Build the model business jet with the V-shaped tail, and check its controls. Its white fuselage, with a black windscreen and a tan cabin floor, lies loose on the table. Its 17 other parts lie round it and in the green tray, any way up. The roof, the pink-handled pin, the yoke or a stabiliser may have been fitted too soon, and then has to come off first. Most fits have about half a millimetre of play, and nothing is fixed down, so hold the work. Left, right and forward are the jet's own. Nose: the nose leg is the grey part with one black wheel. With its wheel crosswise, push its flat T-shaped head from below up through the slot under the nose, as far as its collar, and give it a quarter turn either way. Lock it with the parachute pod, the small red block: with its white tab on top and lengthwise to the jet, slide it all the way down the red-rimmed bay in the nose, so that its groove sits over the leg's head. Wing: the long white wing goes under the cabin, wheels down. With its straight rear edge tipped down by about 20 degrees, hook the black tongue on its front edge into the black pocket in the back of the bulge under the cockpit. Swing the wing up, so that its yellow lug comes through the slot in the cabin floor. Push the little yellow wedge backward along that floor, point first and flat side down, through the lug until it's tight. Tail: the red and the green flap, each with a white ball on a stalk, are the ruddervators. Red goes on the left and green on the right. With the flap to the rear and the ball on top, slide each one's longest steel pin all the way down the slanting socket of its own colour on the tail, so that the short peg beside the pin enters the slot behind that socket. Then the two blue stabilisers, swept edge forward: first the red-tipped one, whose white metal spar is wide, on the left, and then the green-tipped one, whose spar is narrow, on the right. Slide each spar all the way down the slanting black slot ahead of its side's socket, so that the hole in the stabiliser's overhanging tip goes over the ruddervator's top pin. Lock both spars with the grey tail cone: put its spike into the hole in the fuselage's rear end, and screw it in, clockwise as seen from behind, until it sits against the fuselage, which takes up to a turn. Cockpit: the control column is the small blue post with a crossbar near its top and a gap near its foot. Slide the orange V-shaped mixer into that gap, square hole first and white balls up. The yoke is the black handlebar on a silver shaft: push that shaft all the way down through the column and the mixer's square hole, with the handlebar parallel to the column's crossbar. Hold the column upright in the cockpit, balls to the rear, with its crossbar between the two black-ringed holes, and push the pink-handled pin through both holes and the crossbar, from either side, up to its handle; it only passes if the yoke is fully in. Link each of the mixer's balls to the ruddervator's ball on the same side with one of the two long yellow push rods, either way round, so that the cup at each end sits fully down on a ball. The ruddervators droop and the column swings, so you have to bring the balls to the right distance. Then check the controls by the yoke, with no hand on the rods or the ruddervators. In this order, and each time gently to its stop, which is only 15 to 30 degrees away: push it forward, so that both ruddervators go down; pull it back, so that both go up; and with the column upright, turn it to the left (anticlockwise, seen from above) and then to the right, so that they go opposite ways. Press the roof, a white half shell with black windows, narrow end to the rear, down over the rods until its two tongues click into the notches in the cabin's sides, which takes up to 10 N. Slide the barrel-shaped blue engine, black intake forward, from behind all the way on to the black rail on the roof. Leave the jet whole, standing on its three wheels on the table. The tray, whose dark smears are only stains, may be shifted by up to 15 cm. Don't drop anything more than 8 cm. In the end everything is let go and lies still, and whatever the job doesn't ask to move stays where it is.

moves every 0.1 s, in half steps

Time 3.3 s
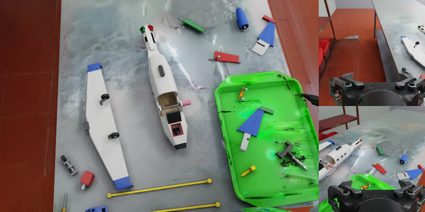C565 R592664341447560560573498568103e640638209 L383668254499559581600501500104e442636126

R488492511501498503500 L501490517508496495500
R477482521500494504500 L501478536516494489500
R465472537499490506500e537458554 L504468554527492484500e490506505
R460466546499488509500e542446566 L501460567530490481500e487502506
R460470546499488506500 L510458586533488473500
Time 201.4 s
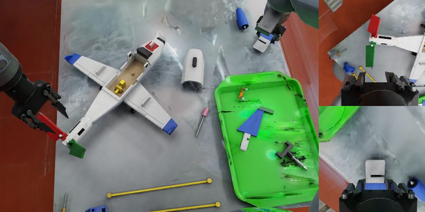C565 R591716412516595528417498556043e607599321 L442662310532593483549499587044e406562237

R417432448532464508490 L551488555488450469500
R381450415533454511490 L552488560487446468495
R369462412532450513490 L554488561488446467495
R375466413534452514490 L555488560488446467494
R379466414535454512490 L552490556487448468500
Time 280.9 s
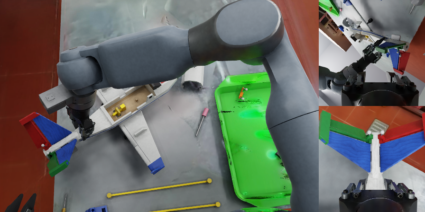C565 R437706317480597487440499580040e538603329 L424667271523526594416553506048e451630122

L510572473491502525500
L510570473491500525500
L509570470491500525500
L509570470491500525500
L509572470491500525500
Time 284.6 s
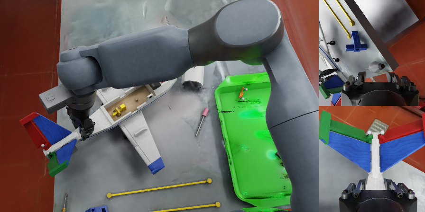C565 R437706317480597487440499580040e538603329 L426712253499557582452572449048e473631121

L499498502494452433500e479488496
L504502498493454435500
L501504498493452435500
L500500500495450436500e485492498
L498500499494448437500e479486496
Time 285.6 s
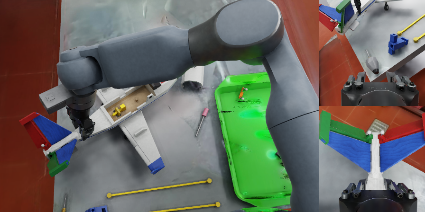C565 R437706317480597487440499580040e538603329 L428716249499568573587536467048e472632121

L497498501496460457500e505514503
L498496503498466466500e502510501
L498498503497472470500
L498498503499476476500
L498496503500480481500
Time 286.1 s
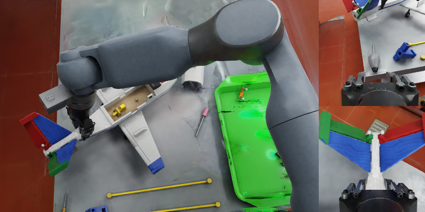C565 R437706317480597487440499580040e538603329 L429717249500571571599507493048e474636122

L498496503500488488500
L495496504500492493500e483492497
L495496504e482488496
hold
hold
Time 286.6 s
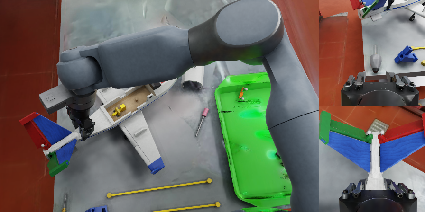C565 R437706317480597487440499580040e538603329 L428716249500571571600502498048e472636122

hold
L500502523
L499508547
L503514560
L502520558e439550519
L501522540e447530514
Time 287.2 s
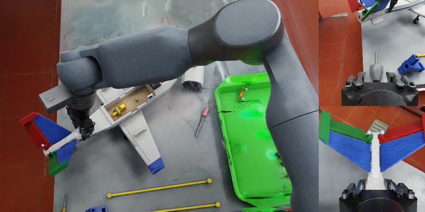C565 R437706317480597487440499580040e538603329 L428720260499571571600503498048e463645125

L501520524
L501512510
L500504504
L499500502499502502460
L497500501499502502460
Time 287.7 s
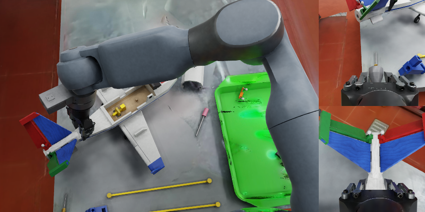C565 R437706317480597487440499580040e538603329 L429722262500571570600502497036e459647126

L499500502500500500462
L499500502500500500467
L499498502502500501467
L500498500502500501467
hold
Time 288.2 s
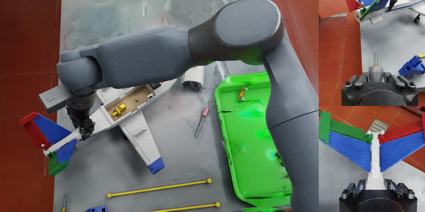C565 R437706317480597487440499580040e538603329 L428722262500571570600503497034e458647126

hold
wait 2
L499478502
L499454502
L473448528496526491490
L446454553490550482490e268482563
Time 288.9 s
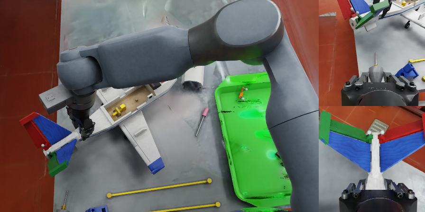C565 R437706317480597487440499580040e538603329 L428714265514572568599495484034e446644131

L400468567491558485490e226452608
L402486564487560483490
L393494563486558482490
L405498559487554480490
L417504535491530492490
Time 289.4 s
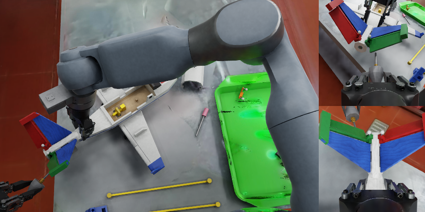C565 R437706317480597487440499580040e538603329 L410708281558569542574477437034e389619172

L418508527488526497490
L461504518493520493490
L439506533492530497490
L473506528492526490490
L483504551496516500490
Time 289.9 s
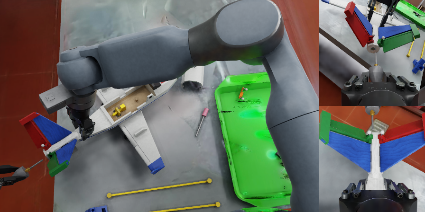C565 R437706317480597487440499580040e538603329 L401707289571567523555468423034e382600210

L497504520497506498490
L497502505
L496498502
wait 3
L505496508
L510496511503498499490
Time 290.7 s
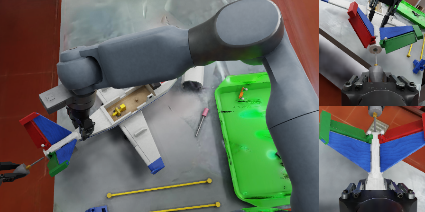C565 R437706317480597487440499580040e538603329 L401708291571567521554467423034e382600215

L516498512
L517498511
L516496512
L517496515
L518498516
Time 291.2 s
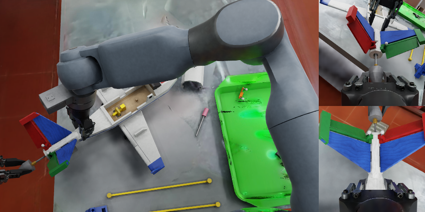C565 R437706317480597487440499580040e538603329 L405707294571566522554467423034e382600215

L518498513
L517498511
L518498513
L517498515
L519498514
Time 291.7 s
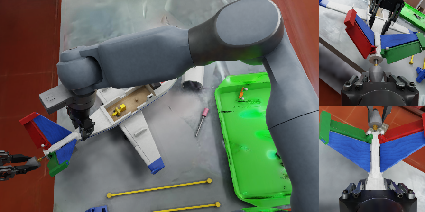C565 R437706317480597487440499580040e538603329 L408708296571567522554467423034e383599217

L518498513
L518498513
L518498513
L518498513
L511498509
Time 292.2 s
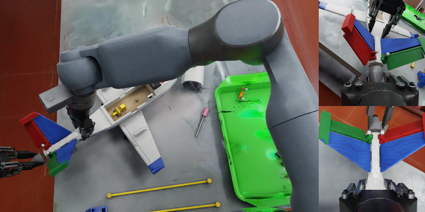C565 R437706317480597487440499580040e538603329 L412708299571567522554467423034e383599217

L504498505
L504498505
L504498505
L504498505
L504498505
L504498505
L504498505
L504498505
L504498505
L504498505
L504498505
L504498505
L504498505513500510490
L504498505526500519490
L507496504536500525490
L507494504543500529490
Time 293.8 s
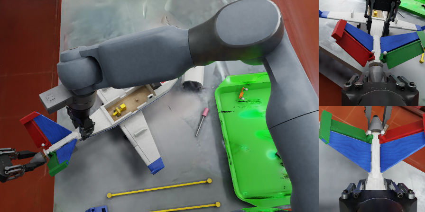C565 R437707318480597487440499580040e538603329 L411708300561571535557492418034e383600204

L508494505547500531490
L508494505547500531490
L508494505547500531490
L510494504548500530490
L511494505548500530490
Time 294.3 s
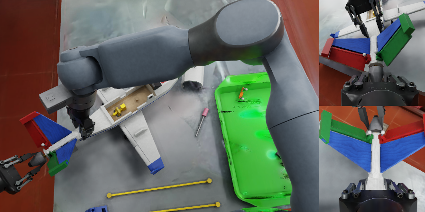C565 R437707318480597487440499580040e538603329 L411708301540565565551543425034e388615173

L508494505548500530490
L510494504547500531490
L508494503547500531490
L508494503548500530490
L509496501546500528490
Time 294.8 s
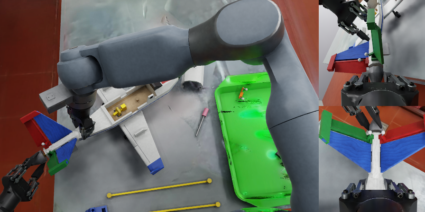C565 R438706318480597487440499580040e538603329 L411707302524541588531582453034e400634156

L507496500539500524490
L506496501532500520490
L505496503522500514490
L505496503515500509490
L505496503508502505490
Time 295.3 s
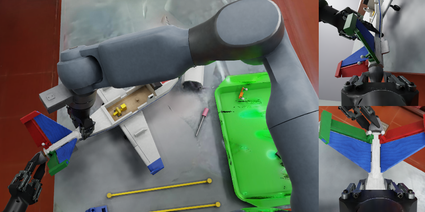C565 R438706318480597487440499580040e538603329 L411707303518525595518594472034e407643151

L506496501
L506496501
L506496501
L506496501
L506496501
L506498501
L504498500
L504498500
L506498501
L506498501
L504498500
L504496500
L502498501500500500514
L500498500500500500511
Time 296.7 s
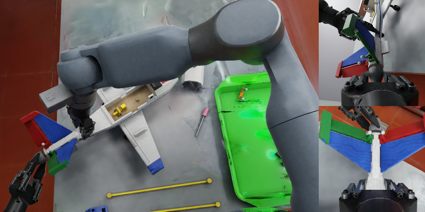C565 R438706318480597487440499580040e538603329 L411706303519524595518595473038e407644151

L500498500500500500512
L496502500500498500505
L497504498
L497504498
L498504499
L498504499
L487504487499500502509
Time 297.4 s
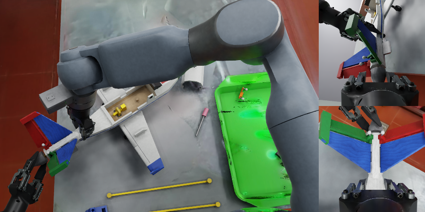C565 R438706317480597487440499580040e538603329 L411705303519523595518595474047e406643152

L476504478499500502509
L473506479486502489509
L480506483473506476505
L488502493462512467500
L493506496454512460500
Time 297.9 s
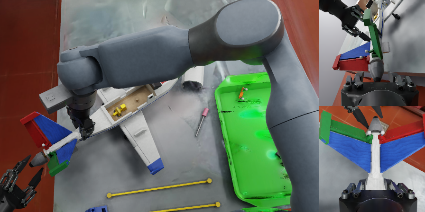C565 R438706317480597487440499580040e538603329 L408706299531538587534581453057e399631157

L493502500453512459500
L493506496452512456500
L488508497455510455500
L484512495453506454500
L484518492449504457500
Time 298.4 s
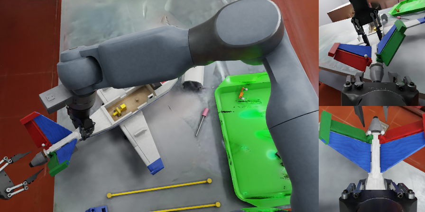C565 R438706317480597487440499580040e538603329 L410705299559549564555534424057e385610183

L483516494451504458500
L485514493447502460500
L484516495444500465500e492504596
L487510499454500472500e497516573
L487508499463498477500
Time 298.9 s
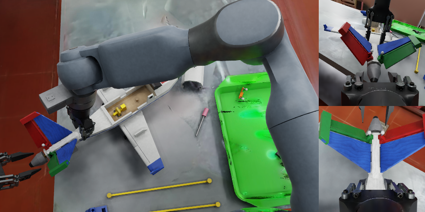C565 R438706317480597487440499580040e538603329 L410706297577549541556479420057e381605210

L488508497475498484500
L490504501486500492500
L494506499492500497500
L494502501
hold
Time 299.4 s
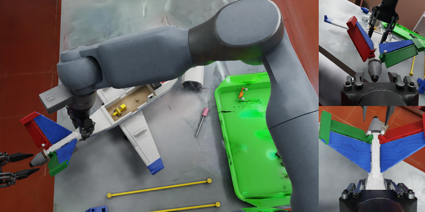C565 R438706317480597487440499580040e538603329 L409707297580548536554468422057e382606216

hold
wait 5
L508500505500500500491
L516502512501500498491
L519500514501500498490
L517502511502500501495
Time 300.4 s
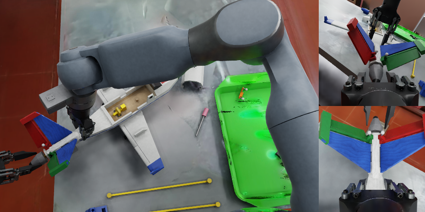C565 R438706317480597487440499580040e538603329 L411707299580548537555468422047e382606217

L511502505500500500495
L504500500
hold
hold
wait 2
L500500500500500500495
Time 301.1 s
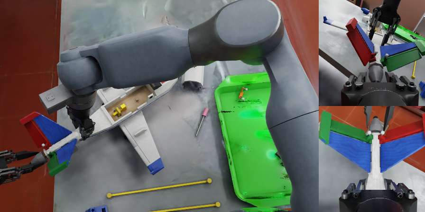C565 R438706317480597487440499580040e538603329 L412707300580548537554468422043e382606217

L500500500500500500495
hold
hold
hold
hold
L500500500500500500461
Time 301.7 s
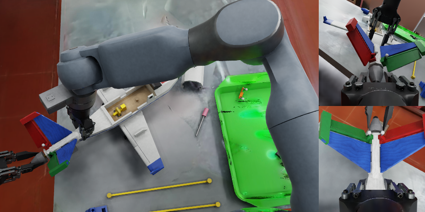C565 R438706317480597487440499580040e538603329 L412707300580548537554468422037e382606217

L500500500500500500461
L500500500500500500467
L500500500500500500467
L500500500500500500467
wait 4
L500500500513500510490
L502500501524500518490
L504498500536500525490
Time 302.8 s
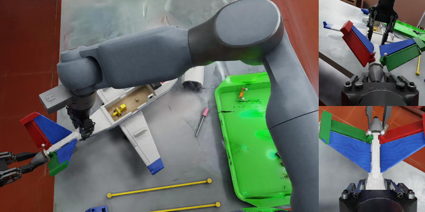C565 R437707317480597487440499580040e538603329 L412707300576550542556483419034e382605211

L505498503545500530490
L507496504547498531490
L508496503545498530490e505526404
L508496503545500530490e508536408
L508496503546500528490
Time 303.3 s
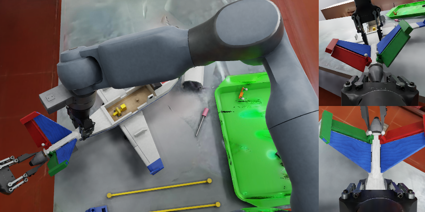C565 R437707318480597487440499580040e538603329 L412708301561549563553535422034e383608190

L508496503546500528490
L508496503546498528490
L508496503545498530490
L507498500545500530490
R502500497 L506498501545500530490
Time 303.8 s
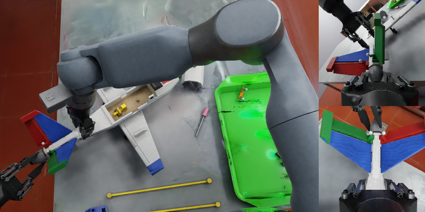C565 R438706318480597487440498580040e538603329 L411707302548534581536577447034e385613181

R500500496 L504498500545500530490
R500502496 L504500500538500526490
R500502496 L504500500531500519490
R500502496 L504500500522500514490
R500502496 L503500499514502511490
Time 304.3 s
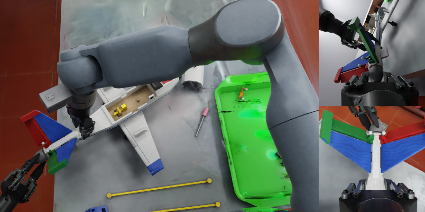C565 R438706318480597487440499580040e538603329 L412706303543518589519594472034e383614188

R500502496 L502500501507502504490
hold
hold
hold
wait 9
L502498501500500500514
